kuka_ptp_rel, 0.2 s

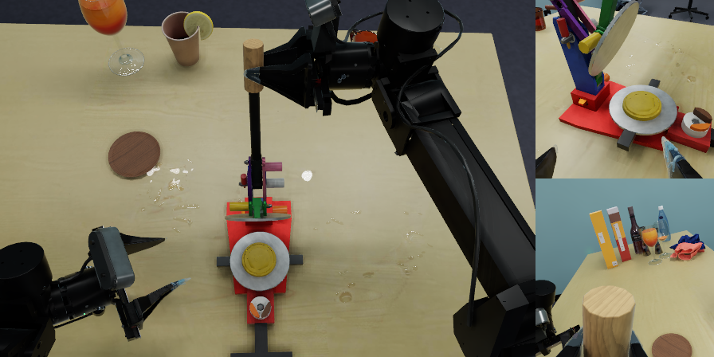R joints 15 135 128 8 -77 20, 509 2 315, -2 100 2, 94 3 -34, 24. L joints -3 85 30 25 58 26, 319 135 112, 41 -87 -27, -90 -43 0, 68. Camera 158 -11 746, 42 0 -91, -1 -100 0

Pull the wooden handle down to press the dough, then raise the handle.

R: PTP_REL {A1 -0.05, A2 -0.08, A3 -0.10, A4 0.14, A5 0.07, A6 -0.05}
R: GRIP(45.3)
L: PTP_REL {A1 -0.76, A2 -0.87, A3 0.03, A4 -1.37, A5 -1.62, A6 -1.08}
L: GRIP(68.9)
